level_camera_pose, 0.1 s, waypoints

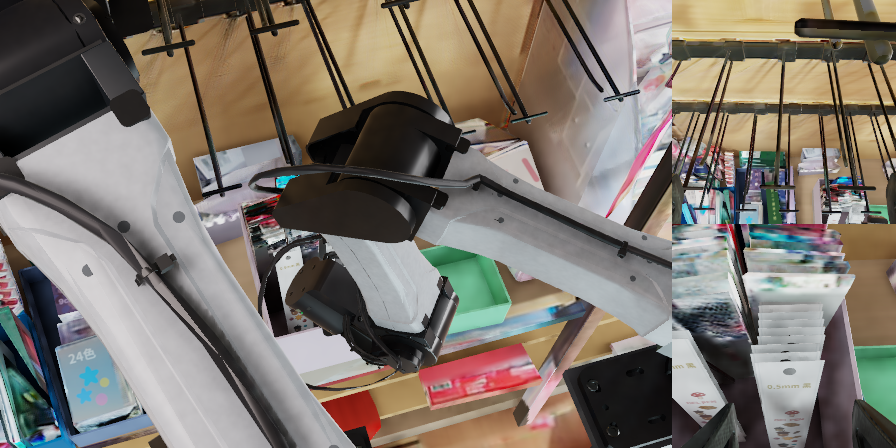R 16 979 462, -16 69 71, 97 -2 24, 57. L -192 403 387, -24 54 81, 96 -1 29, 98. Camera 1227, 0 88 47, 100 0 0
R504745365484569571597498524057 L452601347476554581596499529098

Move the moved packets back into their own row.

R503746367483569570597498525058 L452601347476554581596500529098
